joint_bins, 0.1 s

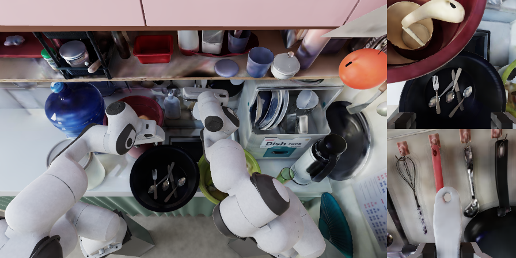R joints -117 -40 89 -132 -4 195 102, 567 -61 421, 93 10 -36, 4 -99 -16, 20. L joints 42 -35 -12 -155 -21 123 29, 318 196 330, 1 -19 -98, 4 -98 20, 69. Camera -135 -12 1233, 51 0 -86, 0 -100 0

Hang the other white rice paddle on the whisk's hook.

126 125 129 130 128 130 128 43 129 127 127 128 130 126 126 233
